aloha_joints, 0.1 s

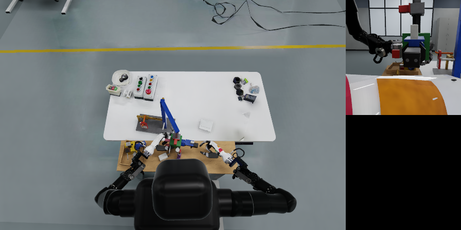R joints 3 -49 36 99 -60 -9 24, 299 -150 136, -1 100 10, 100 1 1, 29, tips -71 111 181, -80 169 200, -69 120 144, -87 119 134, -108 124 126. L joints -3 17 -48 -88 85 8 -21, 332 15 158, -17 -97 16, 99 -17 2, 64, tips -1 129 174, 1 212 182, 17 144 132, 32 153 122, 53 161 116. Camera -15 8 1237, 44 1 -90, 1 -100 -1
[-0.058, 0.295, -0.838, -1.536, 1.487, 0.133, -0.367, 0.68, -0.001, 0.129, 0.174, 0.001, 0.212, 0.182, 0.017, 0.144, 0.132, 0.032, 0.153, 0.122, 0.053, 0.161, 0.116, 0.049, -0.854, 0.632, 1.730, -1.044, -0.156, 0.416, 0.31, -0.071, 0.111, 0.181, -0.080, 0.169, 0.200, -0.069, 0.120, 0.144, -0.087, 0.119, 0.134, -0.108, 0.124, 0.126]

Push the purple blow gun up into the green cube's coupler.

[-0.058, 0.295, -0.838, -1.536, 1.487, 0.133, -0.367, 0.51, -0.001, 0.129, 0.174, 0.001, 0.211, 0.182, 0.017, 0.144, 0.132, 0.032, 0.153, 0.122, 0.053, 0.161, 0.116, 0.012, -0.738, 0.582, 1.745, -1.113, -0.288, 0.349, 0.37, -0.070, 0.112, 0.181, -0.080, 0.169, 0.200, -0.069, 0.120, 0.144, -0.087, 0.119, 0.134, -0.108, 0.124, 0.126]
